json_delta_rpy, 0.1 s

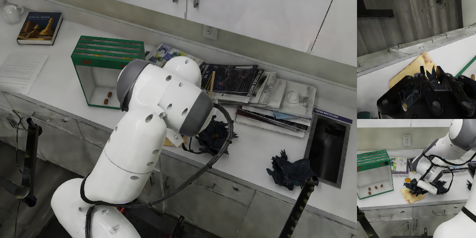R 513 140 88, -7 44 -89, 18 89 42, 30. Camera -135 -285 1227, 52 28 -80, 47 -88 0

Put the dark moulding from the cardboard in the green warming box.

{"arm": {"rotation": {"roll": -0.2, "pitch": 0.1, "yaw": 0.0}, "grip": 0.00}}
